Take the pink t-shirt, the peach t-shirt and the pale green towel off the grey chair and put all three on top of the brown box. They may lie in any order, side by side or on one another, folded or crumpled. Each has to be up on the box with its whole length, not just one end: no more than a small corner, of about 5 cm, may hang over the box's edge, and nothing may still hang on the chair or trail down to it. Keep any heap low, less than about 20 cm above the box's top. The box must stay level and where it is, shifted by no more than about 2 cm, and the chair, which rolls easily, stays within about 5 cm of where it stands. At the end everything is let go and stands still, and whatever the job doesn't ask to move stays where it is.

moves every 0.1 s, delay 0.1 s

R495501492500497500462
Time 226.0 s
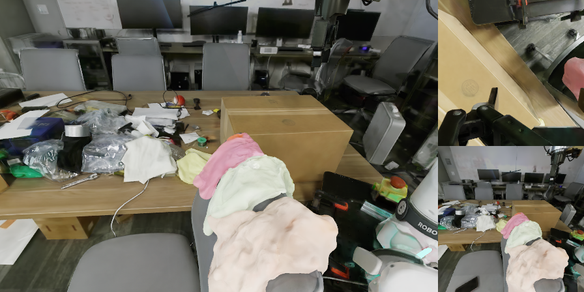C536 R567542399506599489442494419088e643470319

R490503484501495501462
R478505466501489502465
R468507450502485503475
R459509436503481504485
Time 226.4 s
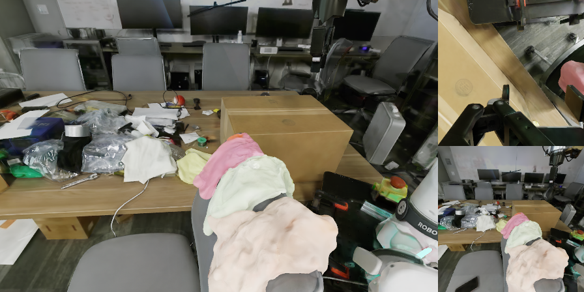C536 R564543396507599489445495416065e643470319

R456510428504479505495
R456510425504478506500
R457511425503478507500
R457511427503479507500
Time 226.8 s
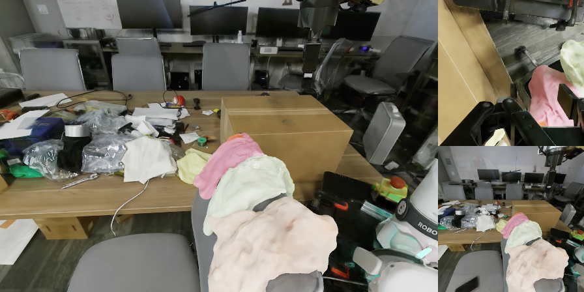C536 R549547373507600494468497405050e646471317

R457511428502479506500
R456512428502478506500
R455512429502478505500
R459522437502479505500
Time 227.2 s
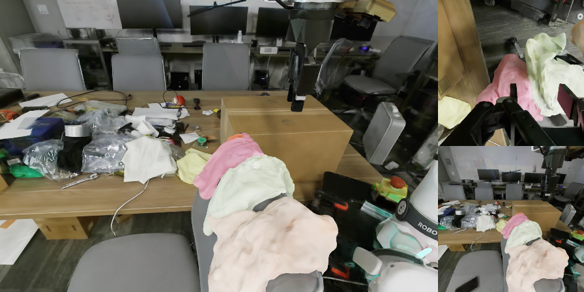C536 R536550351504600499491499400050e648472317

R462532445501481504500
R473544463500487502500
R481552476499493501500
R489546489498497501500
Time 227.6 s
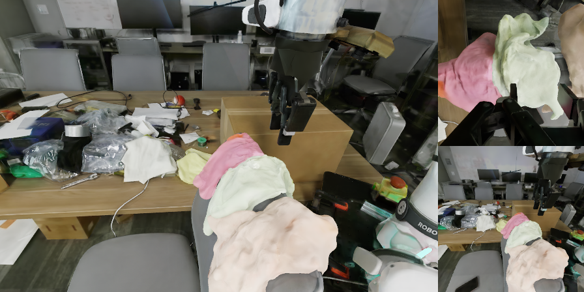C536 R527559335500600503508503400050e643470319

R494538495
R496522497
R497509496
R497502496
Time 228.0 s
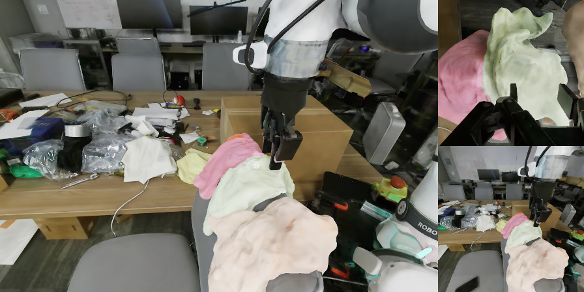C536 R525571334501600502510502401050e638469320

R498499496
R498499496
R498499496
R499499497
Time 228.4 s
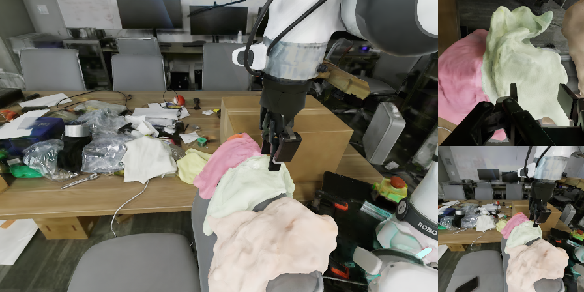C536 R525571333501600502510502400050e638469320

R500499498
hold
hold
hold
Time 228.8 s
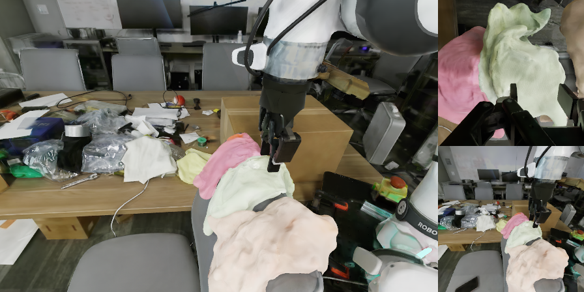C536 R524571333500600501510501401050e638469320

hold
hold
R501503501
R501506502
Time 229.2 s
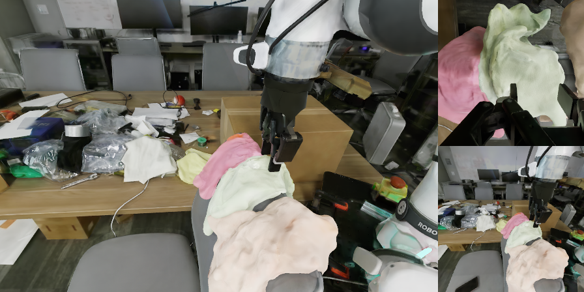C536 R524571333499600501510501401050e638469320

R501508502
R501509503
R501510504
R501510504
